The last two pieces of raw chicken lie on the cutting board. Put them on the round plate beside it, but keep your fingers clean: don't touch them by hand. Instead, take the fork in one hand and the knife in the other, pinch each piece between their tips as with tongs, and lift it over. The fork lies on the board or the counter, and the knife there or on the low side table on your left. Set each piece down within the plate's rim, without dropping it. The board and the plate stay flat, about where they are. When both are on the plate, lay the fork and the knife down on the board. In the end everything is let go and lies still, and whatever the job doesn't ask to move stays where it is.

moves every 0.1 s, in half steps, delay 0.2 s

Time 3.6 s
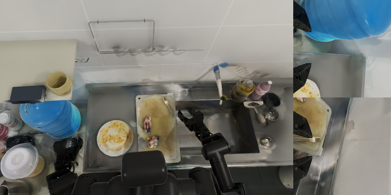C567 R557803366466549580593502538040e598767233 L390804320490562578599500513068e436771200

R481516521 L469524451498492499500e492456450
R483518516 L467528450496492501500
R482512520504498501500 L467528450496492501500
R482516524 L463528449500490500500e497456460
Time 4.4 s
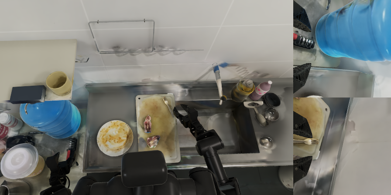C567 R551810374465546581592502539040e595771239 L378814302481562576597499525068e436756185

R481518521 L460538446498488499500e488468478
R482520520504498501500 L460542446498492501500
R480520519 L464542447498492499500
R482524518501498502500 L462542451500492500500
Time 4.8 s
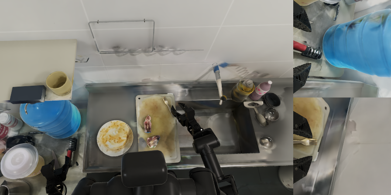C567 R548815378464545582592501540040e592773243 L369820293475562575595500532068e435751181

R482520520 L458546452500490500500e474480490
R484520518502498501500 L461544455498490499500e464476489
R483520516 L468550453496494499500
R483522514502498501500 L465552456498494499500
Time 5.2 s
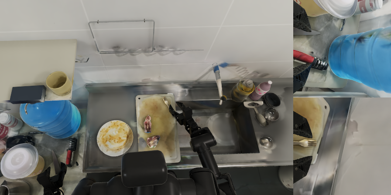C567 R545819381463543582591501541040e589774246 L361828284470561573593499538068e434750180

R483520514 L465550462500494500500e471500506
R485522514502498501500 L468552467500494500500e460498507
R487524515 L472562462498496499500
R488524511 L473560465499496498500
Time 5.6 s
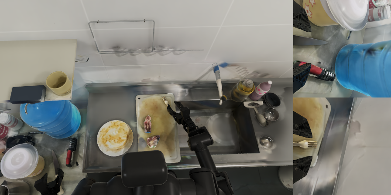C567 R543824384462542582591500542040e587776249 L354837276467561572591500542068e429750181

R488522511502498501500 L474560474501496498500e469516520
R489522509 L473560477500496500500e464516523
R489520507 L484554478
R490516505 L489546488
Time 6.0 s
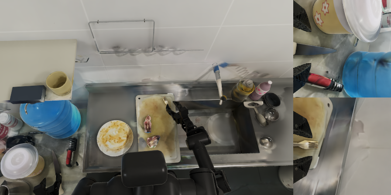C567 R542829386462542582591500542040e584777251 L348849269465561571590499544068e424752184

R492512506 L489542495
R495512503 L490538497e477514520
R495510503501498502500 L492530498500498500500e476506516
R495506503 L497522497
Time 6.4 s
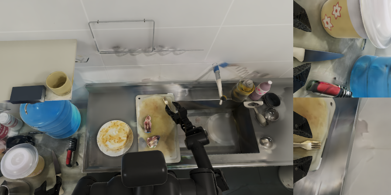C567 R541833386462542582591500542040e583777253 L345858267465562570589499545068e421757188

R495506503 L501518498
R493502502 L498514499
R493502502 L499514502
R495502503 L499514502e483502509
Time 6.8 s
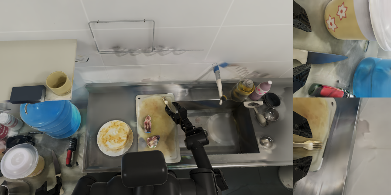C567 R541835387461541582590501543040e582778253 L344862266464562570589500546068e418758191

R495500503 L499512502e481500509
R496502501 L501514498
R495502503 L499512498
R495502503 L499508502
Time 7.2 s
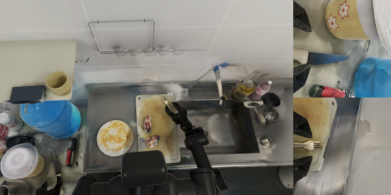C567 R541836387461541582590501543040e582778254 L344864266464562570589500546068e416759193

R495498503 L499504502
R496496501
R496496501
R496496501
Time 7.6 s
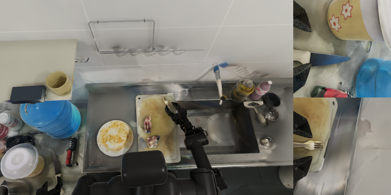C567 R541836387461541582590501543040e581778254 L344866265464562570589500546068e416760194

R496498501
R496498501
hold
hold
hold
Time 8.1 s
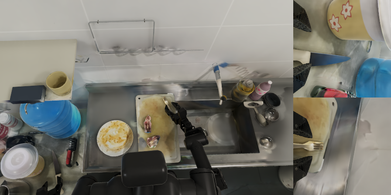C567 R540836387460541582590501543040e581778254 L344866266464562570589500546068e416760194

R500500500 L503502503502500501484
R501502498 L507504506502500501484
L509506505502498501487
R501504496 L509506505502498501495
R502506494 L508508502
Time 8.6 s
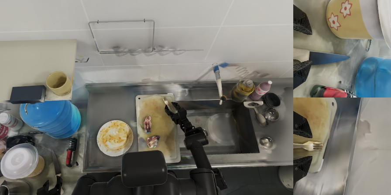C567 R540836387460541582590501543040e581778254 L345866267464561571589500545055e416760194

R502508494500502500500 L507508504501498502500
R502508494 L508506502
R504508495 L510508503502498501500e493500504
R506508495 L507506504e488498505
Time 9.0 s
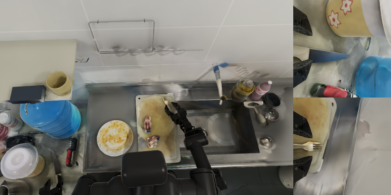C567 R540836387460540583590500543040e581778254 L346867268463560571589500546053e417762195

R506510495 L508512500500500500500
R504510495 L503512497
R503510497e510496503 L501512498502500501500
R503510497e510496503 L502512501
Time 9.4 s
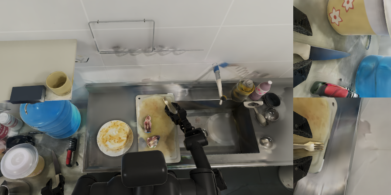C567 R540836386461540583590500543040e581778253 L347868268462559572589500546053e416762196

R504510499 L502512499502500501500
R504506501 L504512501
R504506499 L502514499502500501500
R504504499 L502508499
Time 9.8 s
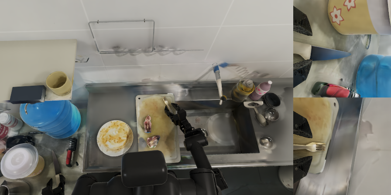C567 R540838386461540583590501543040e582778254 L347870269462558573589500546053e416765199

R502506499 L504508499502498501500e493504510
R502508499 L506510500504498501500e494506513
R502508501 L506514500
R502508501 L506514502502498501500
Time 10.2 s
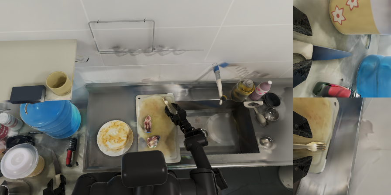C567 R540838386461540583590500543040e582778254 L348872269462556574589500546053e416767202

R500508500 L503510503504496501500
R501508498 L506512502
R501506498 L508508502502496501500
R502506499 L510504503504494501500
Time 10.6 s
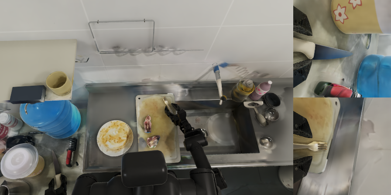C567 R540839386461540583591500542040e581778254 L348874269460554574588500547053e417769205

R502508501 L512504502504494501500
R502508501 L510504501504494501500
R500506500 L512504502503494503500
R501506498 L512506502504494501500
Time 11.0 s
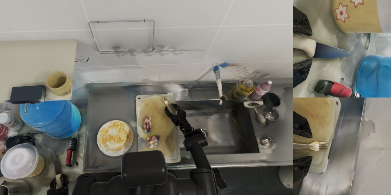C567 R540840386461540583591500542040e581778255 L350874270458552574587500550053e419771207

R502506499 L512506502504494501500e502504507
R502506499e509496505 L510504501504494501500e501502504
R502506501e509496505 L516506503502496501500
R504506499 L512504502502494501500
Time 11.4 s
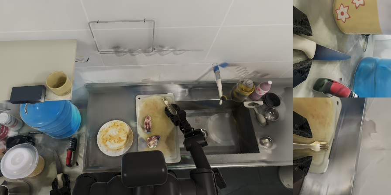C567 R540841386461540583591500542040e581778255 L351874270454549574585500553053e421772208

R504506499 L514504502502494501500
R504506499 L513502504504494501500
R504506499 L511502503
R504504501 L510504501502496501500
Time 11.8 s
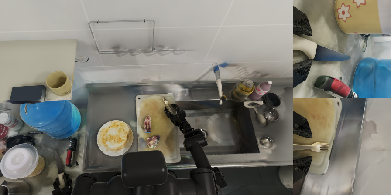C567 R540842386461540583590501543040e581778255 L353875271450547573583500556053e422773209

R502504501 L508502500501494502500
R502506501 L512502502503492503500
R502506501 L514504502505492504500e506510516
R502506501 L510504501504492501500e501508517
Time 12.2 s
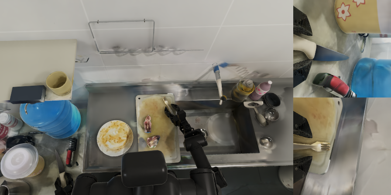C567 R540842386461540583590501543040e581778256 L355874271447544572581500559053e424775210

R500506500 L513510506
R500500500 L500500500
R500500500 L500500500
hold
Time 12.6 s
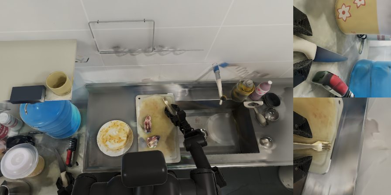C567 R540843386461540583591500542040e581778256 L356875272444542571579500562053e425776213

hold
hold
hold
R502504499 L500500500500500500481
R502504501 L500500500500500500481
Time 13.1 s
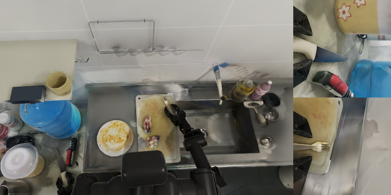C567 R540843386461540583591501542040e581778256 L356875272444542571579500562053e425776212

R500504500 L500502500500500500486
R500504500 L500504500500500500495
R498506499 L500504500
R498506499 L501504498
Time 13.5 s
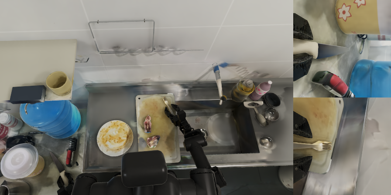C567 R540843386461540583591500542040e581778256 L356875272444542571579500562036e425776213

R498504499 L499504498
R498504499 L498504499e494506519
Le493504515
L501504502
